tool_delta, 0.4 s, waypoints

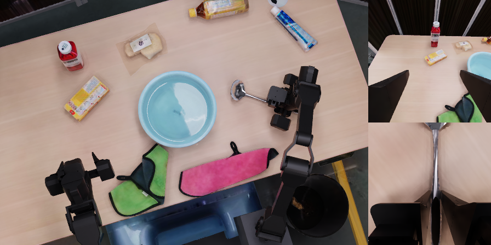R 318 1975 420, -33 94 10, 32 2 95, 14. L -306 1692 194, -22 62 76, 96 -2 29, 86. Camera 1991, 0 98 18, 100 0 0

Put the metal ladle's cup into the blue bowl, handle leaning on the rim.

R506500486500500500486 L500500500500500500500
